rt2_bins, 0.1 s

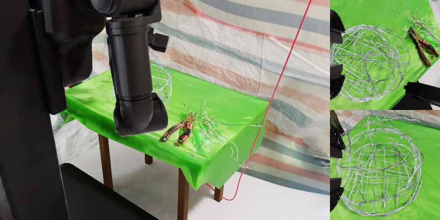R 307 56 167, 43 38 -82, -75 -35 -56, 32. L 475 153 195, -31 -48 -82, -84 54 0, 33. Camera -578 -798 755, 66 52 -54, 62 -78 0

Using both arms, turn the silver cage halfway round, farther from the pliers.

0 130 129 125 127 128 128 158 127 125 125 128 128 128 157
